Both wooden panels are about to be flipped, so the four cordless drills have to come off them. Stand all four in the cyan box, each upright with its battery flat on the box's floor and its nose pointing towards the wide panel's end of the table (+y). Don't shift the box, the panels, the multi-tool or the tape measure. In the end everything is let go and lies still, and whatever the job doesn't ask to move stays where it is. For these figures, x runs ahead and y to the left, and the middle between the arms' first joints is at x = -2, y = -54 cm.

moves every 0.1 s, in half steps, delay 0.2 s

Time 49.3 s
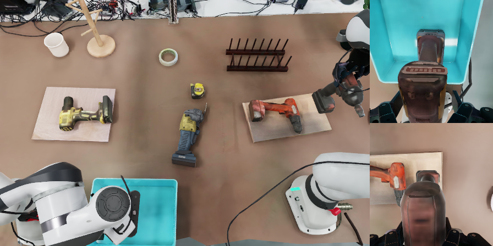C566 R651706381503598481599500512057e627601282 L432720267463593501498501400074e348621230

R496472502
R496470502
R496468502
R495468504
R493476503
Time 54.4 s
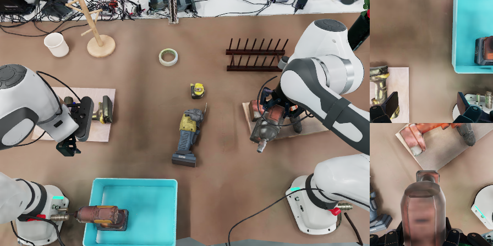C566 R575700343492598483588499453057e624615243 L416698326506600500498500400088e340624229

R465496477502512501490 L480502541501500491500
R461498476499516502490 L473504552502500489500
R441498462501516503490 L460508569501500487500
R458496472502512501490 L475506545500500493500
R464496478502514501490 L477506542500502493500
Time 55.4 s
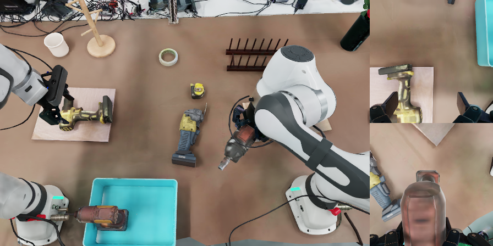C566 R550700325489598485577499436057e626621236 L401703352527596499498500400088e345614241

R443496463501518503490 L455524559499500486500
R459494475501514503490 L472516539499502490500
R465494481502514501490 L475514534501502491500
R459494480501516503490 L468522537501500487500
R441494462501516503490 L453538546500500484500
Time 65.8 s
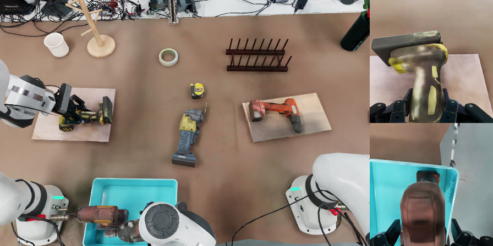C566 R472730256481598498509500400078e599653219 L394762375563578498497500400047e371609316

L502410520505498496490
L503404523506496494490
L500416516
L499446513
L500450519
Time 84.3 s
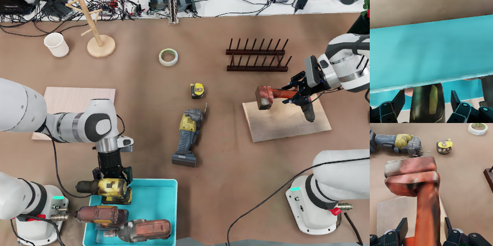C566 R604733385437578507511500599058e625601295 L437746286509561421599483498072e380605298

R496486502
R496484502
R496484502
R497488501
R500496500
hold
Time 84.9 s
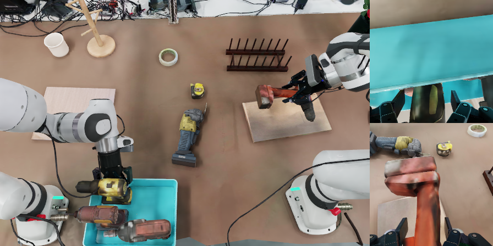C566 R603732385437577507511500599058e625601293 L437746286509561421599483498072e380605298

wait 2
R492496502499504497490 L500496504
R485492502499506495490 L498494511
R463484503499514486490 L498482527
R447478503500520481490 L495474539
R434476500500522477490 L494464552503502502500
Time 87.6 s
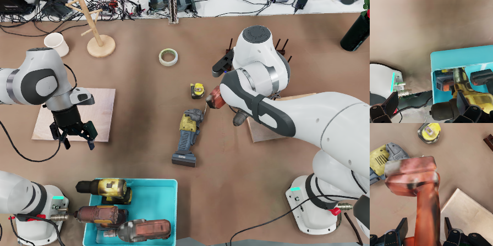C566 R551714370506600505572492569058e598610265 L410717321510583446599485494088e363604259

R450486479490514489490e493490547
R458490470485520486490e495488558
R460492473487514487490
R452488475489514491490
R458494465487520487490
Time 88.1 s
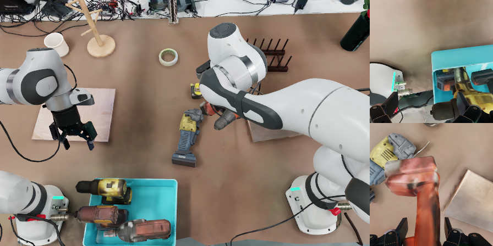C566 R541713361519598490582489557058e595608275 L409717321509583445599485494088e363604260

R460496466486514492490
R454488472487514494490
R456490461482520491490
R460494462484514492490
R454492468485514493490
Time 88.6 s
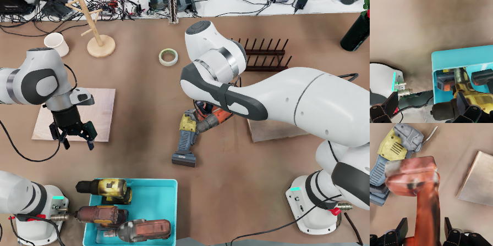C566 R532711352526593476589487544058e589610283 L409717321509583445599486494088e363604260

R454492456481520493490
R460490462481516496490
R459492468486514496490
R457490451481520493490
R462490458481516496490
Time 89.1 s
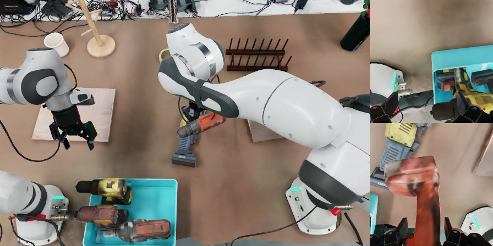C566 R522711342528587459594485532058e578616286 L409717321509583445599486494088e363604260

R461492467485516498490
R459490452480522498490
R466488456479516499490
R463494464484514500490
R460492450479520499490
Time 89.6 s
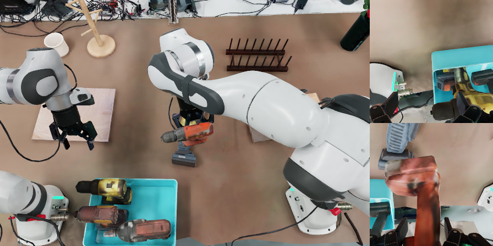C566 R513710329524577440597483517058e573620288 L409717321509583445599486494088e363604260

R464488455480518502490
R466492460486514501490
R462492451484516500490
R462490447483514501490
R466494451489510503490
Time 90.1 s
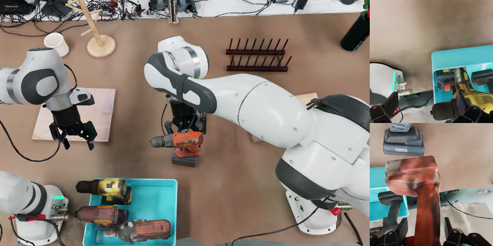C566 R504710317516565426598481504058e570623289 L409717321509583445599486494088e363604260

R463492449493508503490
R457490439493508503490
R459494436496504502490
R462494439497502505490
R459492440
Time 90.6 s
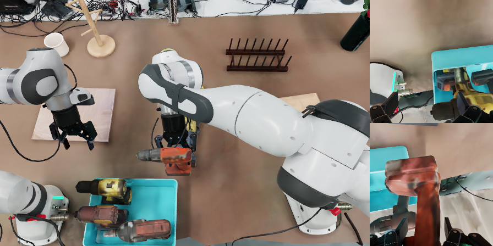C566 R496711304512562422598480500058e569623286 L409717321509583445599486494088e363604260

R471488459
R473490460
R469490455
R460492438
R469492451e499504478
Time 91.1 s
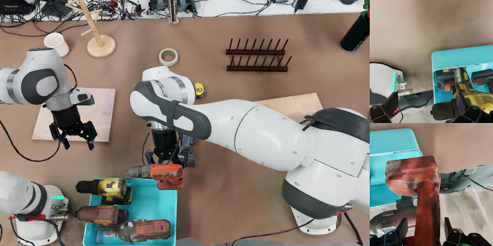C566 R489712292512561422598481500058e569624282 L409717321509583445599486494088e363604260

R478492468e499504483
R480490479
R478488470
R480490471
R482490480
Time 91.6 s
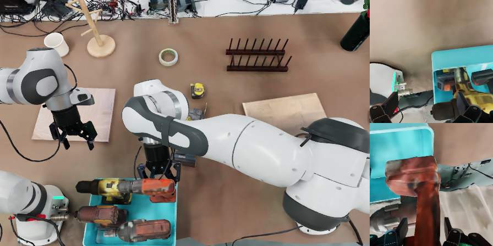C566 R484713281512561422598481500058e569625277 L409717321509583445599486494088e363604260

R487488487
R489488491
R488490488
R487490487
R486488484
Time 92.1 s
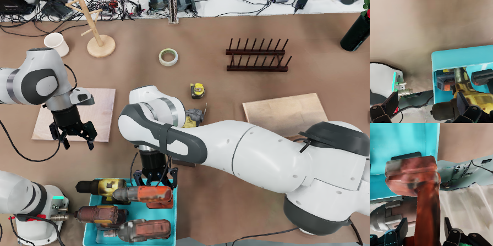C566 R482713277512562422598481500058e568626276 L409717321509583445599486494088e363604260

R487488487
R491488492
R492488498
R493488500
R493488500
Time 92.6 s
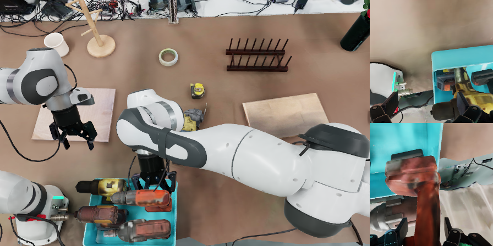C566 R480714274512562422598481500058e568626275 L409717321509583445599486494088e363604260

R494488499
R494488499
R496490500
R497494501
hold
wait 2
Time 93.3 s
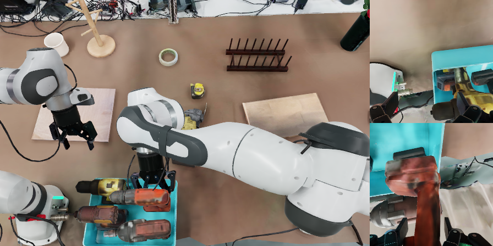C566 R479712274511561421598483500058e569626275 L409717321509583445599486494088e363604260

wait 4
R501506498
R500514496500502500490
R501534494
R502550492500504500490
R501568494
R500574496
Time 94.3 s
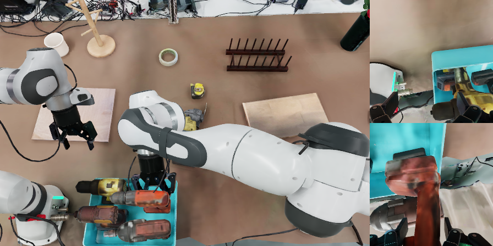C566 R480716273510561421598482498058e568626275 L409717321509583445599486494088e363604260

R498546499
R499544502
R499550502
R501548503
R502548501
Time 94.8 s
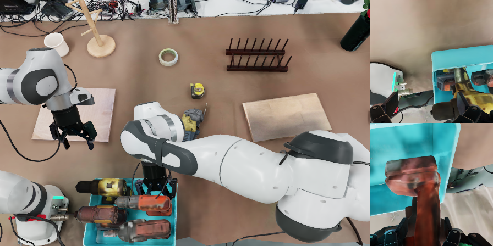C566 R479730272509561421598482497058e564632273 L409717321509583445599486494088e363604260

R500534500
R499532502
R502536504
R501518503
R499506502
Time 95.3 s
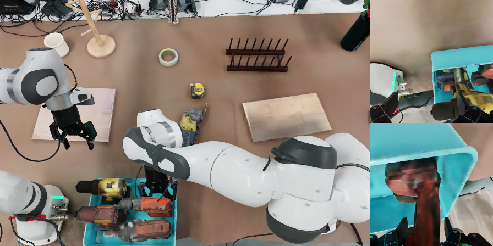C566 R480741272509561421598482497058e560637272 L409717321509583445599486494088e363604260

R501506503
R502506501
R502506501500500500518
R502506501500500500518
R502506501500500500518
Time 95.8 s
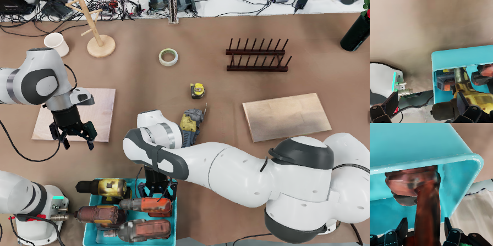C566 R479742272509561421598483497058e559638272 L409717321509583445599486494088e363604260

R504510505503498499512
R506512506
R503508502
R502504501
hold
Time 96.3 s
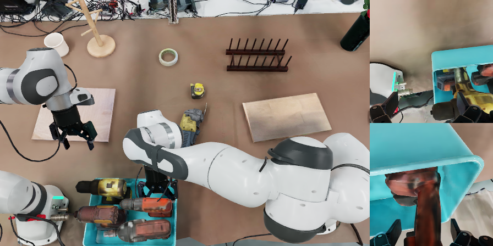C566 R480742272509560421598482498076e559638272 L409717321509583445599486494088e363604260

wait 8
R499496506
R497492512
R496480530
R496472542
R494458557507500500500e500496512
R492450563514500499500e507488504
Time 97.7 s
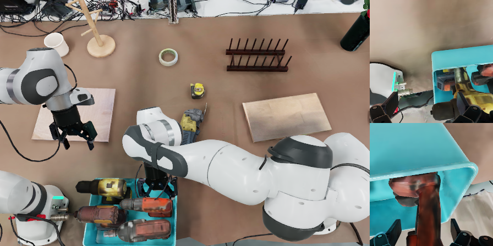C566 R479741276509561421598483498076e559638273 L409717321509583445599486494088e363604260

R501434557521500501512
R509426550521500501512
R522424537515500502509
R527430521509500501500
R526456507
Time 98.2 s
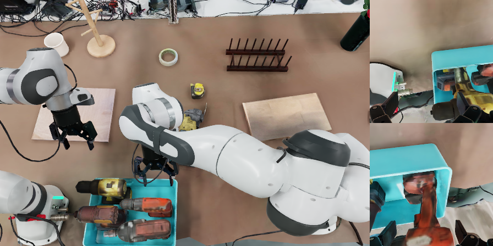C566 R479725291508572431599485496088e563632275 L409717321509583445599486494088e363604260

R521470501
R510488499
R503496499
hold
hold
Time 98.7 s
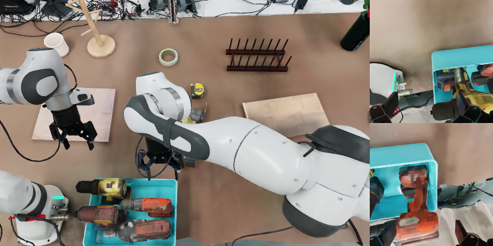C566 R484716293508574433599485495088e569626274 L409717321509583445599486494088e363604260

hold
hold
hold
hold
hold
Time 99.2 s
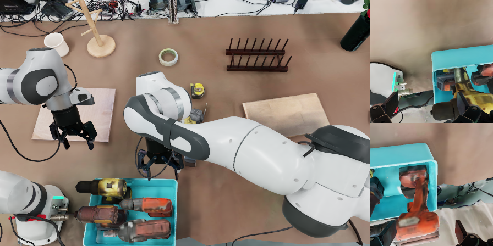C566 R484717293508574433599485495088e569626274 L409717321509583445599486494088e363604260

hold
hold
hold
hold
hold
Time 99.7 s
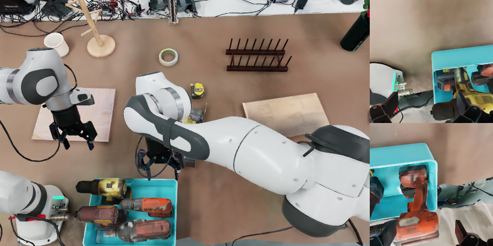C566 R483716293508574433599485495088e569626274 L409717321509583445599486494088e363604260

done
